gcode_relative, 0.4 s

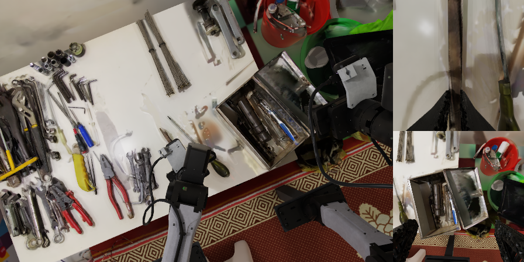R 279 -268 301, 47 2 -88, 3 -100 0, 94. L 266 67 29, 25 0 -97, 17 -98 4, 15. Camera 295 22 874, 6 -3 -100, -40 -92 0

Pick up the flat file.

T2 G91 G1 X-0.1 Y-0.4 Z-6.3 A0.3 B-0.1 C0.0 S0.0
